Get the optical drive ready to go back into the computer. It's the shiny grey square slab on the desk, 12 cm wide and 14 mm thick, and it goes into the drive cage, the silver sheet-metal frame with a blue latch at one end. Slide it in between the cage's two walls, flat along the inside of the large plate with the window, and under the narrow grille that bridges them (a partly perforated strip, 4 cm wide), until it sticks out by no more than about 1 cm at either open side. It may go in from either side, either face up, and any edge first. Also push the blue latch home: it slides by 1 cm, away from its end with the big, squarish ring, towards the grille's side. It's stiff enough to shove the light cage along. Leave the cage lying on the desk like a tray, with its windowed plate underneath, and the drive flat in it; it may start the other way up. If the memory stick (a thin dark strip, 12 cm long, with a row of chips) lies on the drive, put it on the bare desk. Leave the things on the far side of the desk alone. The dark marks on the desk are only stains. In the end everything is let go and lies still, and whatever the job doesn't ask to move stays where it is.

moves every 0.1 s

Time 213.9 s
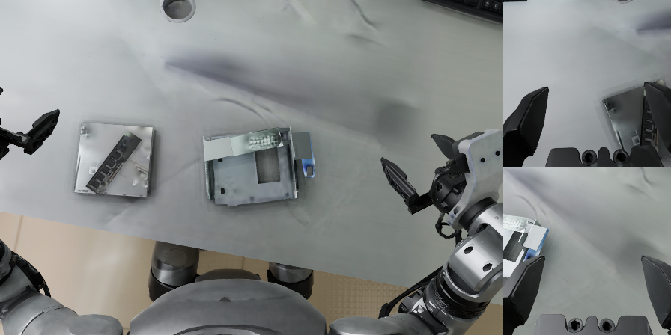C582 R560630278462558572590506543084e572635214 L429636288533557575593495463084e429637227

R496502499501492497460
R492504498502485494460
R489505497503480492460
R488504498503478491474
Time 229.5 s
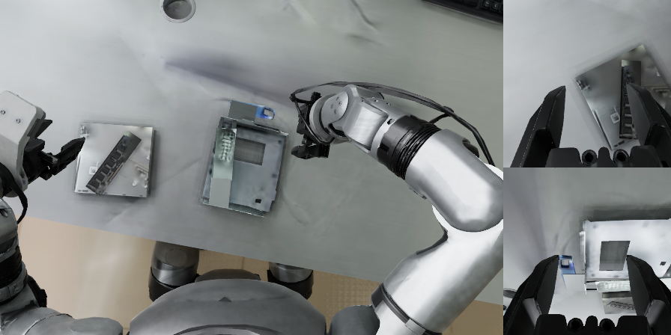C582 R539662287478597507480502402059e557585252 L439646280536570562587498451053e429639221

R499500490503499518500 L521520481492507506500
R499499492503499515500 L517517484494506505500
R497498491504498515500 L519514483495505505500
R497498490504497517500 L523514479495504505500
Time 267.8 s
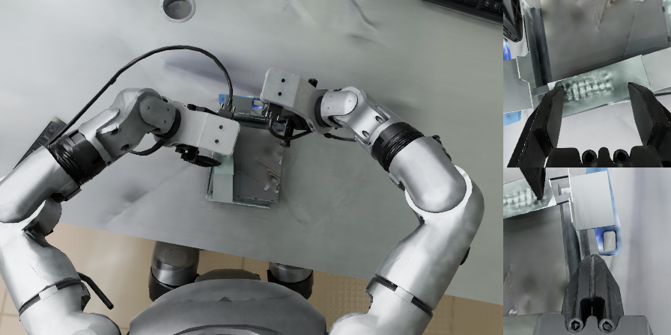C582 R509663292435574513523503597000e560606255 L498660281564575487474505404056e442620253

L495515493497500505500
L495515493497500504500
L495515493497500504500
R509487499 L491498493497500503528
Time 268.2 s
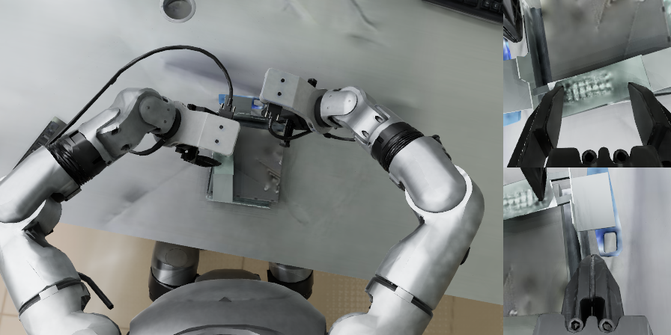C582 R509662292434574513522502597000e560605254 L497660281564576487475505403062e441619253

R520473498 L487481493497500501528
R526464496501499506540 L477470494495500495516
R527464493501499512540 L474462499496501488500
R525462495503499516540 L470462502497501485500
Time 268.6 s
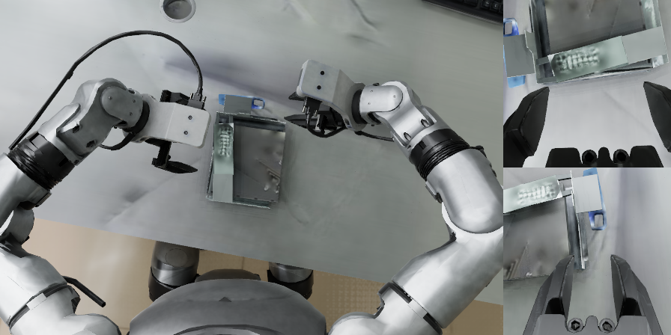C582 R520650290429569515522502598038e567600249 L487650281568572485476502403083e435615250

R523459496504499518540 L469463502497501485500
R515473499503500512539 L481476501498501490500
R506487501502500506523 L493489500499501494500
R500497501500500502507 L500499498
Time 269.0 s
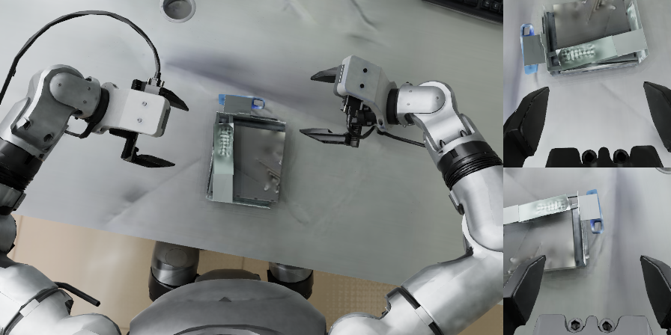C582 R525641289421559515520502598083e570599245 L480643282575564483476503403083e432614247

R501499502
L501501499
L500502499
hold
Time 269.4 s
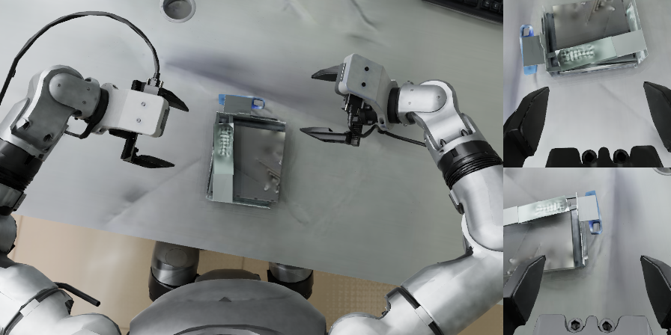C582 R525640290421559516521502598083e570599245 L480643281575563482476502403083e432614246

hold
hold
hold
hold
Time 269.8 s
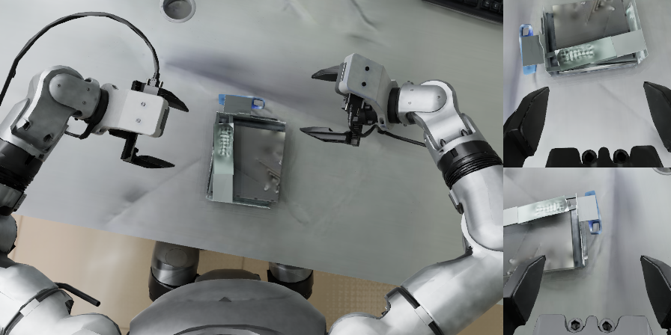C582 R525640290420558516521502598083e570599245 L480643281576563482476502403083e432614246

hold
hold
hold
hold
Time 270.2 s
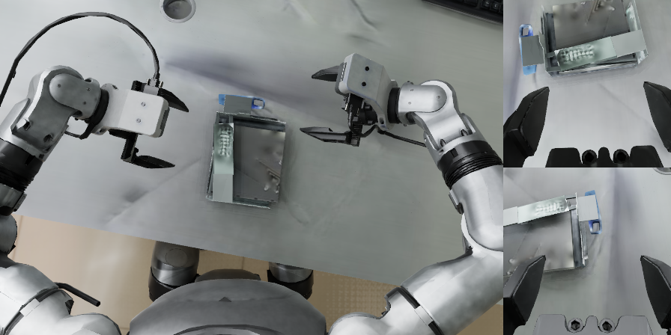C582 R525640290420559516521502598083e570599245 L480643281576563482476502403083e432614246

hold
hold
hold
hold
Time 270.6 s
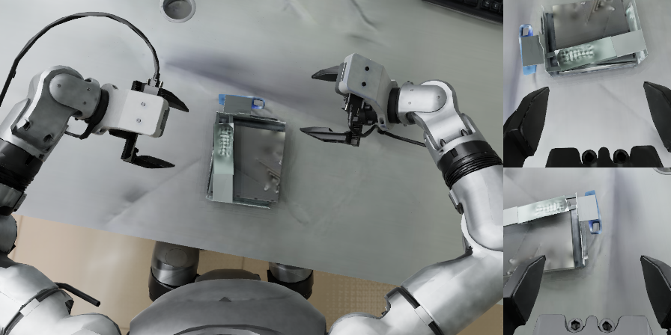C582 R525640290420559516521502598083e570599245 L480643281576563482476502403083e432614246

done
